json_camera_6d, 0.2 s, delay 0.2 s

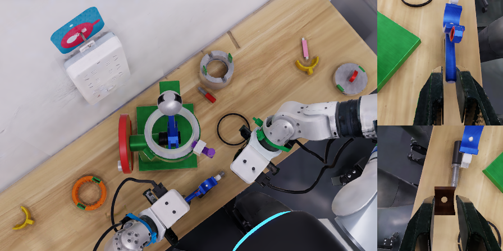R 104 84 979, -41 55 73, -76 -65 7, 19. L -10 152 977, 61 -33 72, 62 77 -17, 10. Camera 1050, 0 -21 -98
{"right": {"position": [0.104, 0.084, 0.979], "rotation": [-0.508, 0.527, -0.681, -0.759, -0.648, 0.065], "gripper": 0.019}, "left": {"position": [-0.010, 0.152, 0.977], "rotation": [0.499, -0.550, -0.670, 0.616, 0.769, -0.171], "gripper": 0.010}}

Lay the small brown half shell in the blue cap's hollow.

{"right": {"position": [0.074, 0.107, 0.947], "rotation": [-0.533, 0.431, -0.728, -0.636, -0.771, 0.009], "gripper": 0.005}, "left": {"position": [-0.010, 0.152, 0.977], "rotation": [0.502, -0.549, -0.668, 0.616, 0.769, -0.170], "gripper": 0.000}}
